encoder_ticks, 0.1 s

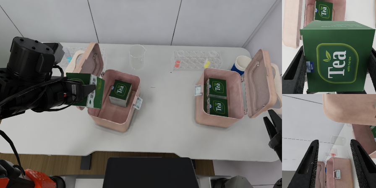R joints -58 51 -30 4 63 53, 194 -366 270, 98 14 -14, -9 -29 -95, 42. L joints -35 96 -130 82 3 -28, 237 163 346, 61 -31 -73, -18 -95 25, 69. Camera 2 9 776, 46 -1 -89, 1 -100 2
1393,2623,1702,2098,2767,2646,42,1654,3144,573,2981,2081,1731,69

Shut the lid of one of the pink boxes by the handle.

1271,2690,1818,1924,2854,2709,42,1607,3253,596,2976,2099,1752,66
